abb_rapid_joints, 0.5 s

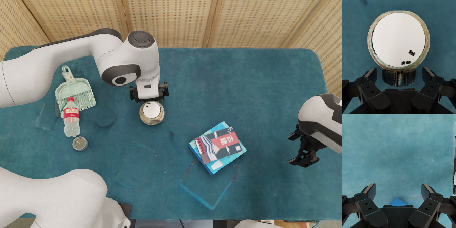R joints -14 -15 -6 -161 7 132 28, 299 -338 124, -17 18 -97, -97 12 20, 80. L joints -107 -78 99 -135 82 103 61, 447 161 40, -8 -2 -100, -26 97 0, 80. Camera 79 35 871, 36 4 -93, 14 -99 1
T_ROB_R: MoveAbsJ [-13.8,-15.1,-6.5,-160.6,6.5,132.4,27.7], vmax, fine, tool0;
T_ROB_R: g_MoveTo 80.3;
T_ROB_L: MoveAbsJ [-106.5,-77.8,98.7,-134.9,82.4,103.2,60.8], vmax, fine, tool0;
T_ROB_L: g_MoveTo 79.9;

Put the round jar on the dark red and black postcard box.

T_ROB_R: g_MoveTo 80.4;
T_ROB_L: g_MoveTo 29.9;
